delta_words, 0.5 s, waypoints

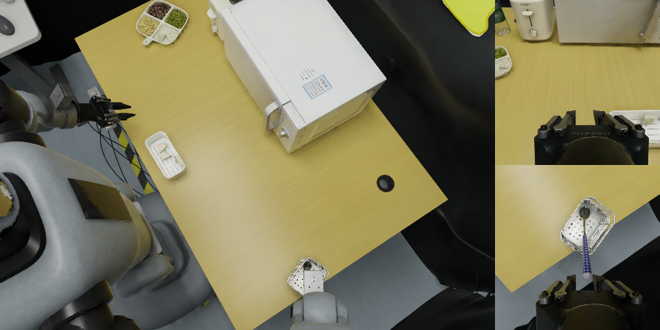R 158 967 -143, 11 99 -10, 99 -11 -3, 27. L -355 971 420, 59 73 35, 52 -2 -85, 29. Camera 1120, 0 97 25, 100 0 0

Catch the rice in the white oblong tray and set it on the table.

R left 2 up 19 tipaway 0 open 6 L tipaway 0 open 1
